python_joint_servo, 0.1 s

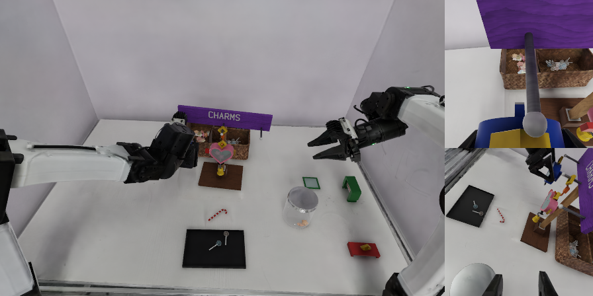R joints 0 99 90 -78 -60 -111, 320 -254 257, 2 87 -50, 92 18 35, 30. L joints -49 102 70 -4 -38 -23, 397 107 190, 88 -7 -46, -10 -99 -4, 68. Camera -163 -11 691, 75 0 -67, 2 -100 2
right.servo_j([0.001, 1.727, 1.572, -1.369, -1.045, -1.932])
right.gripper.move(0.030)
left.servo_j([-0.849, 1.777, 1.219, -0.078, -0.665, -0.396])
left.gripper.move(0.068)

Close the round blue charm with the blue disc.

right.gripper.move(0.029)
left.servo_j([-0.843, 1.780, 1.269, -0.086, -0.652, -0.385])
left.gripper.move(0.055)
